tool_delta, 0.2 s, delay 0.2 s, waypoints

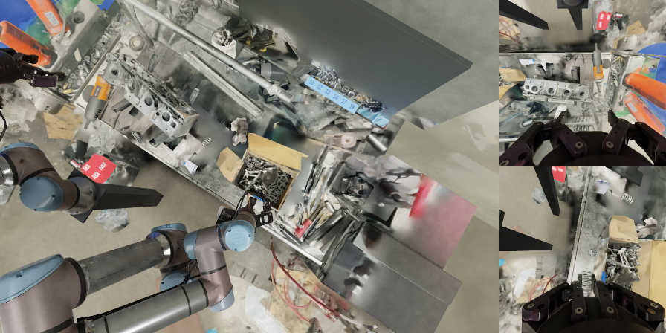R -9 1069 -33, 8 98 19, 37 -21 90, 22. L -554 749 366, 28 86 42, -84 1 55, 88. Camera 1170, 0 99 12, 100 0 0

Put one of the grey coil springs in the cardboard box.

R464564504501500500479
